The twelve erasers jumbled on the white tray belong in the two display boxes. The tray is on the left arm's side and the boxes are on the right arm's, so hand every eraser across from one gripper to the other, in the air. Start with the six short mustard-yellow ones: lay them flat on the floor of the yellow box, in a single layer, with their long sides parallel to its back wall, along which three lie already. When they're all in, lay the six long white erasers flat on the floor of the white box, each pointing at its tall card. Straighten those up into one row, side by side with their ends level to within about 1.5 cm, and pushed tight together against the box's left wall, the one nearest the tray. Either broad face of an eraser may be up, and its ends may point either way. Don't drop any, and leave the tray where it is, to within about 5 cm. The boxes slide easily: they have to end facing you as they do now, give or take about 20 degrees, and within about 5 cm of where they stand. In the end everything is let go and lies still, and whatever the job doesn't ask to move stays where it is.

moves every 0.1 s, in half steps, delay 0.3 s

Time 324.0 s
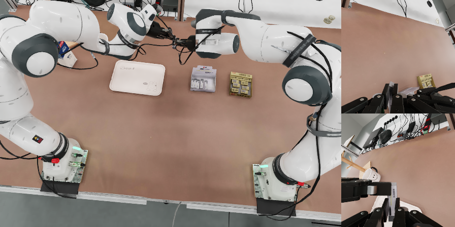C566 R505713442437558552576559527014e600621332 L504711446572565524569436465010e396616349

R506504501498502500486
R506504501
R506504501
R506504501
R506504501
R506504501 L502498502500500498518
R506504501 L502498502500500498518
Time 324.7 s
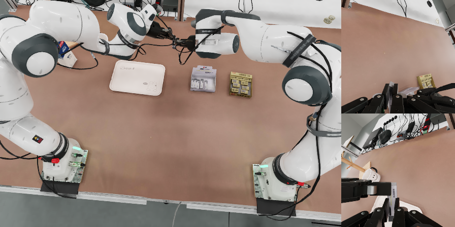C566 R505713442437558552576559526013e600621332 L504711446572565524569436465010e396616349

R506504501 L502498502500500498518
R498500498 L500500500500502500509
R487492491502494500490 L500500500
R481486490504494502490
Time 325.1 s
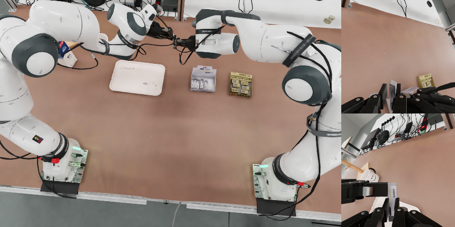C566 R507715443439559553577559523013e600622332 L504710447572565524569436465028e396616349

R481486490502494502490
R485486491
R489488495
R496490498
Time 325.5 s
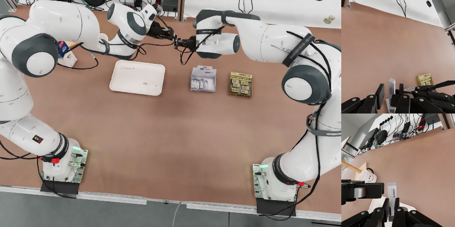C566 R507715442439559553577558524013e600622333 L504710446573564524568436465028e396616349

R500492500
R515482489 L484494495
R528472479498500498490 L469486489502502502500
R547472466489500495490 L470498475509512505512
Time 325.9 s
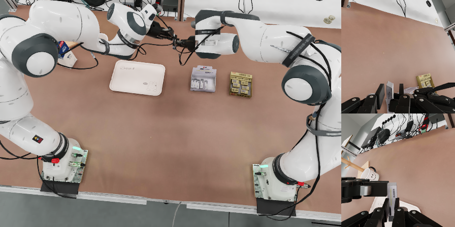C566 R505714442438558552577559526013e600621332 L504710446573564523568436465028e395616349

R550480459487500493490 L471502473507510505512
R561486446481500490490 L476516458509516507512
R558496449483500490490 L480516462507512505500
R552502453483500492490 L485516465504510504500
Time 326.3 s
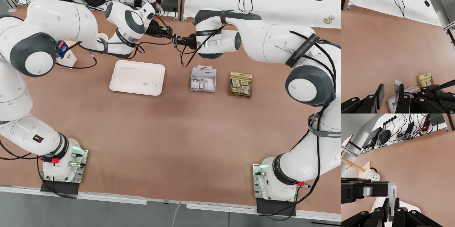C566 R507710441438560551577559525013e602619330 L502709447573564523567438460039e395615348

R563516446479498488490 L493522463509514505500
R581528444472498484490 L498532456513520507500
R593534441470500483490 L502538454515524509500
R599542441470502479490 L506546453517526508500
